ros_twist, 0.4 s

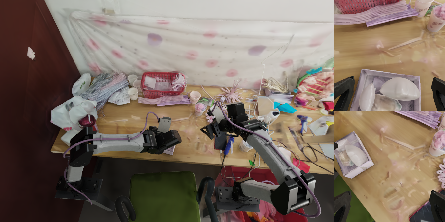R 281 -234 224, 42 53 -74, 70 -70 -11, 89. L 266 -17 169, 79 -12 -60, -14 -99 2, 88. Camera -184 -32 997, 57 1 -82, 6 -100 3

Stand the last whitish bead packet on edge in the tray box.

right_twist: {linear: {x: 0.000, y: 0.000, z: 0.000}, angular: {x: 0.00, y: 0.00, z: 0.00}}
right_gripper: {position: 0.090}
left_twist: {linear: {x: -0.002, y: -0.001, z: -0.003}, angular: {x: 0.01, y: 0.01, z: 0.00}}
left_gripper: {position: 0.089}
